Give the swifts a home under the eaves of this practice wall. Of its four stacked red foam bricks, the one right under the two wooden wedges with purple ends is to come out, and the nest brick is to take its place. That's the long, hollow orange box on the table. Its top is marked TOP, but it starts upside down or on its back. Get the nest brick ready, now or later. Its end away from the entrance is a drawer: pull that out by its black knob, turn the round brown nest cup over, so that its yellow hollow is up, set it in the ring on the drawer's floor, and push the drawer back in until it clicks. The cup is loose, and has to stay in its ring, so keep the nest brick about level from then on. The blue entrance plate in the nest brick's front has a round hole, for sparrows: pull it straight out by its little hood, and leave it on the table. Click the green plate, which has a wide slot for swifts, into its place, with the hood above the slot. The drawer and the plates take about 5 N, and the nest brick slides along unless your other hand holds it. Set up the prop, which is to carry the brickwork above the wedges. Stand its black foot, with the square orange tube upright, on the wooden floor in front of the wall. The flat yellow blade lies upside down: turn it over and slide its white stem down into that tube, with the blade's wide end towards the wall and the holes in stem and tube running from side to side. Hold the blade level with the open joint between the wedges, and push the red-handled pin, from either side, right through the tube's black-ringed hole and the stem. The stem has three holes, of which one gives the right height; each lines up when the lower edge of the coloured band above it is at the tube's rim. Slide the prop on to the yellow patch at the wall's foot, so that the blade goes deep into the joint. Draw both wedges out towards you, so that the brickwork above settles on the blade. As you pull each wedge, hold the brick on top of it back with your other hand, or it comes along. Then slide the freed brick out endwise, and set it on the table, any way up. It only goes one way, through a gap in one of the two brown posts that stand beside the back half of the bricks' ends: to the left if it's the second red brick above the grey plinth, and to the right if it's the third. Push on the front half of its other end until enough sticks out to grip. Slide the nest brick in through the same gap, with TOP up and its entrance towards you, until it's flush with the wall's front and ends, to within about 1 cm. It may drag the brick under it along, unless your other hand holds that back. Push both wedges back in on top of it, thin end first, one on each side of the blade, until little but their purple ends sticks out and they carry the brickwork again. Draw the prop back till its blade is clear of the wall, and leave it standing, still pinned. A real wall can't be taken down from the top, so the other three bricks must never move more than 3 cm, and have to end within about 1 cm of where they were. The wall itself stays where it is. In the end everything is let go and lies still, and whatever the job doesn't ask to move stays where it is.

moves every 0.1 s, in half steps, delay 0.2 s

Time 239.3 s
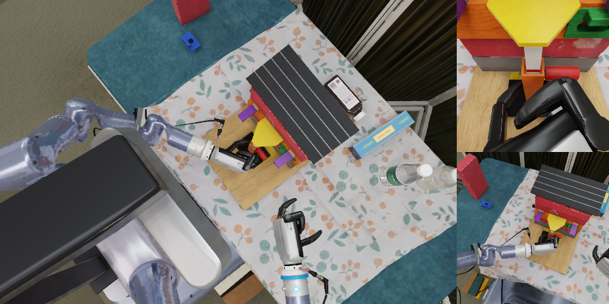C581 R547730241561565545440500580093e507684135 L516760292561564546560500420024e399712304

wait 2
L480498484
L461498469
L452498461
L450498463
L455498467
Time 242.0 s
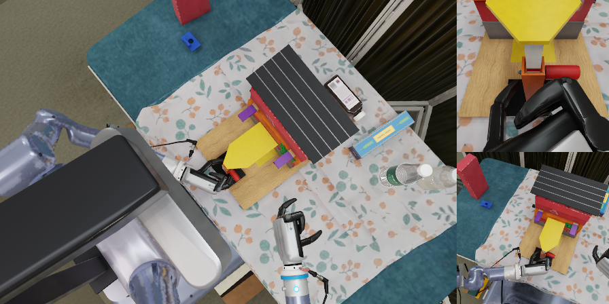C581 R547730241561565545440500580094e507684135 L496760277561565546560500420036e381712298

hold
hold
L480500487
L460500470
L449490490
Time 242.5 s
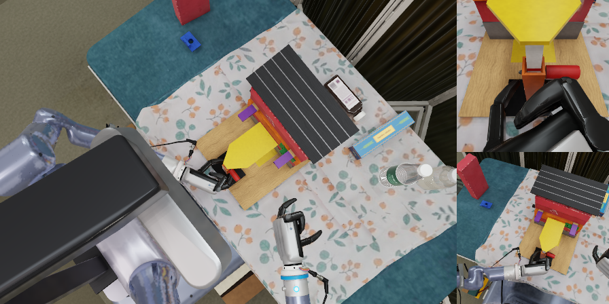C581 R547730241561565545440500580094e507684135 L493760275562564546560500420037e378711298

L448478517
L450472540500498500540
L455470546500500500540
L467474538501500498540
L470474540501500498525
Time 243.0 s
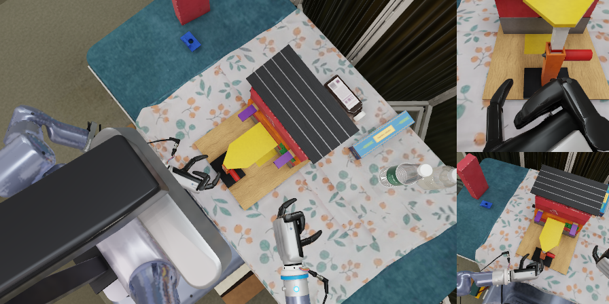C581 R547730241561565545440500580094e507684135 L481755281561564546559500420076e369704300

L468470543498500499513
L467472548500498500505
L480482528e482480503
L485486522
L485484522
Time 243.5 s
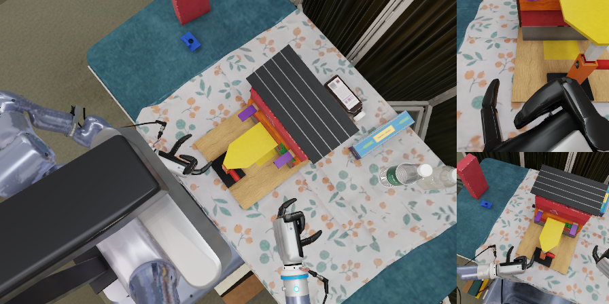C581 R547730241561565545440500580094e507684135 L474750290561565546560500420092e364697305

L484484523
L488486518
L490490515
L492492514
L491492511
